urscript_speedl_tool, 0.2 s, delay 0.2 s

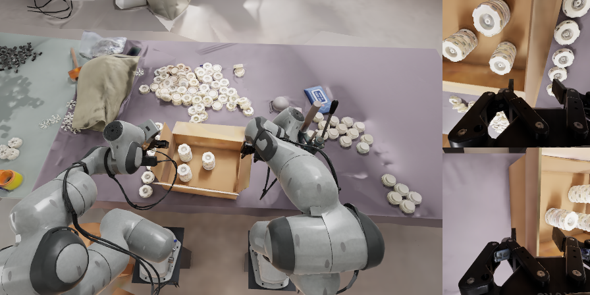R 122 973 446, -39 92 -6, -91 -38 14, 60. L -286 958 501, 17 93 32, -98 14 12, 61. Camera 1171, 0 89 46, 100 0 0

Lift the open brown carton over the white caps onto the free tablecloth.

speedl(in_tool([0.009, 0.040, -0.170, 0.00, 0.02, 0.01]), a=5) # right
rq_move(0) # right
speedl(in_tool([-0.008, 0.000, -0.155, -0.01, 0.01, 0.02]), a=5) # left
rq_move(0) # left
